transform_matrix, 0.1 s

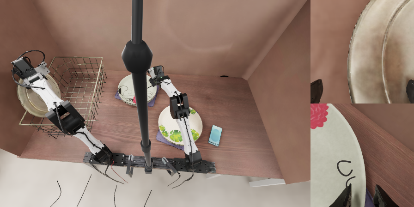R 619 23 75, 64 30 -70, 58 -79 20, 21. L 329 709 342, 39 80 -45, -22 -40 -89, 88. Camera -180 -30 964, 54 2 -84, 8 -100 2
right matrix: 0.497 0.581 0.645 0.619 0.537 -0.790 0.297 0.023 0.682 0.198 -0.704 0.075; gripper: 0.021
left matrix: 0.894 -0.218 0.391 0.329 -0.447 -0.400 0.800 0.709 -0.018 -0.890 -0.455 0.342; gripper: 0.088

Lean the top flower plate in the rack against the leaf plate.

right matrix: 0.496 0.581 0.646 0.622 0.537 -0.790 0.298 0.024 0.683 0.199 -0.703 0.066; gripper: 0.020
left matrix: 0.883 -0.225 0.413 0.315 -0.470 -0.398 0.788 0.674 -0.013 -0.889 -0.457 0.346; gripper: 0.089
